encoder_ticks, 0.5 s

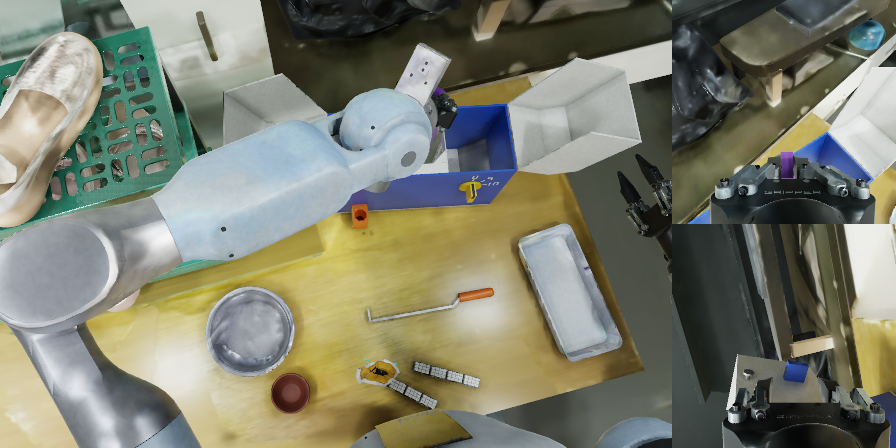R joints -109 53 63 102 148 -24 -6, 396 -514 231, 99 7 -14, -15 21 -96, 50. L joints -47 -75 73 -94 -131 32 -35, 548 -189 378, 46 -48 -75, -73 -69 0, 14. Camera 170 71 1178, 26 -7 -96, -26 -97 0
810,2646,2764,3203,3737,1779,1975,50,1510,1191,2876,984,562,2410,1645,14

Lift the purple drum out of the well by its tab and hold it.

810,2646,2764,3203,3737,1780,1975,50,1458,1187,2899,980,498,2380,1651,0
